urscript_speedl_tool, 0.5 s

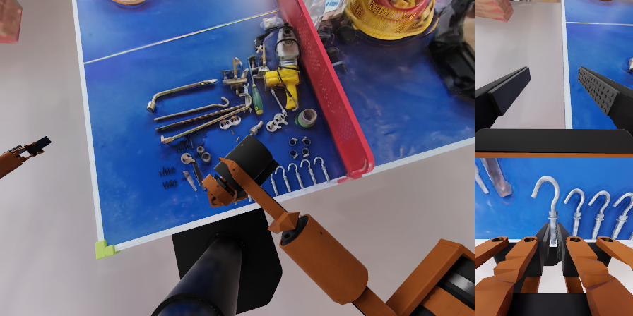R -44 599 16, -1 100 0, 96 1 28, 9. L -630 504 168, -20 71 68, 95 -2 30, 72. Base. Camera 651, -5 97 23, 100 5 0

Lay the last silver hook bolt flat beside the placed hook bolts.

speedl(in_tool([-0.005, 0.004, 0.068, -0.01, -0.01, -0.01]), a=5) # right
rq_move(231) # right
speedl(in_tool([0.000, 0.000, 0.000, 0.00, 0.00, 0.00]), a=5) # left
rq_move(2) # left
set_base([0.000, 0.000, 0.000])
